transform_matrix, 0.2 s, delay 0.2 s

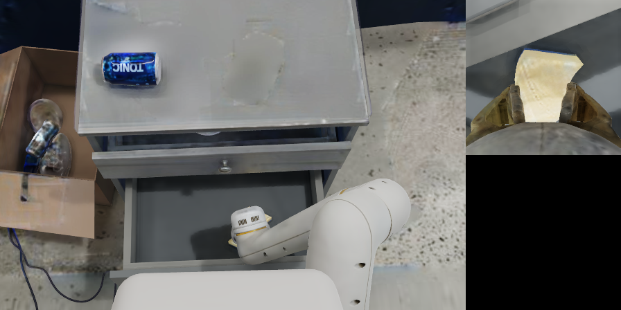R 454 -94 -443, 26 -3 -97, 38 92 7, 59. Camera 64 -11 1083, 37 -4 -93, -10 -100 0
matrix: -0.887 0.382 0.260 0.454 0.388 0.921 -0.029 -0.094 -0.250 0.075 -0.965 -0.443; gripper: 0.059

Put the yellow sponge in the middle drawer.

matrix: -0.886 0.385 0.259 0.453 0.391 0.920 -0.031 -0.096 -0.250 0.074 -0.965 -0.444; gripper: 0.045
